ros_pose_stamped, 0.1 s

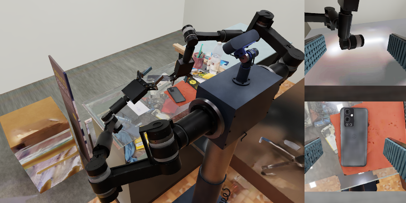R 450 -113 114, 28 -9 -95, -29 -96 0, 82. L 416 90 302, 0 -92 38, 100 4 9, 82. Camera -365 725 985, 59 -46 -66, -61 -79 0
right_pose: {position: {x: 0.4498, y: -0.1135, z: 0.1142}, orientation: {x: 0.978, y: -0.145, z: 0.149, w: 0.024}}
right_gripper: {position: 0.0820}
left_pose: {position: {x: 0.4160, y: 0.0898, z: 0.3021}, orientation: {x: 0.411, y: 0.374, z: -0.557, w: 0.617}}
left_gripper: {position: 0.0822}

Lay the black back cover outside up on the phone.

finished: true
